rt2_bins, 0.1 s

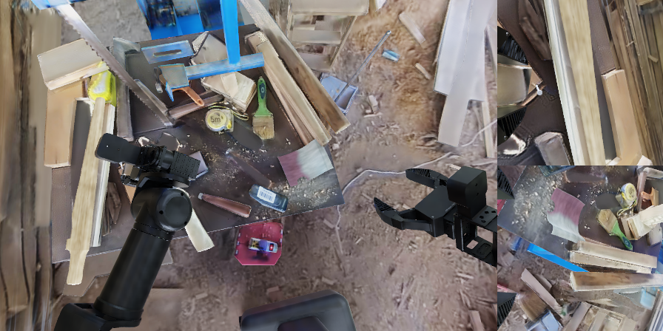R 440 -204 154, 64 30 -71, 42 -91 0, 94. L 637 382 65, 30 63 -72, 90 -43 1, 46. Camera 391 121 755, 26 -6 -96, -22 -98 0

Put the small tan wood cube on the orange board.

0 128 128 128 128 128 128 0 129 127 129 128 128 127 196
